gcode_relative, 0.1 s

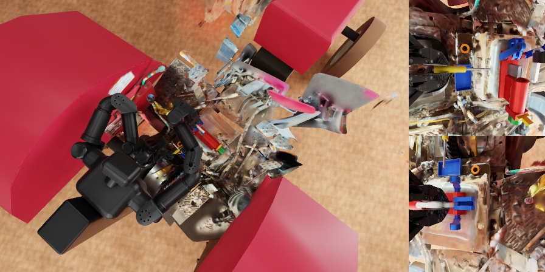R 503 -61 226, 0 -18 -98, 100 -4 0, 12. L 258 -70 189, 38 -29 -88, -14 -96 25, 16. Camera 324 -289 1586, 12 10 -99, 66 -76 0

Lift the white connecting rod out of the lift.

T1 G91 G1 X7.2 Y-9.6 Z3.9 A-0.2 B-0.1 C0.4 S0.0
T2 G91 G1 X0.0 Y0.0 Z0.0 A0.0 B0.0 C0.0 S0.0
